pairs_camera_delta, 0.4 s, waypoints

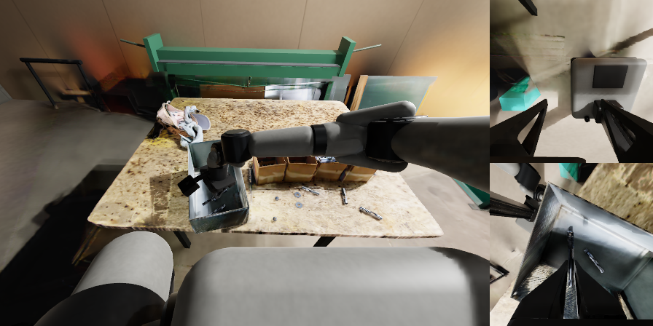R -91 101 553, -13 77 63, -62 -56 55, 11. L -178 559 718, 0 59 81, 100 0 1, 89. Base. Camera 564, 0 -70 -71

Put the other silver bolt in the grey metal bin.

R: position x=-6 y=+39 z=+40 rotation rx=-0.6 ry=-2.4 rz=-3.3 grip=-11 | L: position x=-1 y=+0 z=+0 rotation rx=-0.4 ry=+0.0 rz=+0.1 grip=-1 | base forward=+0 left=+0 turn_left=+0.0
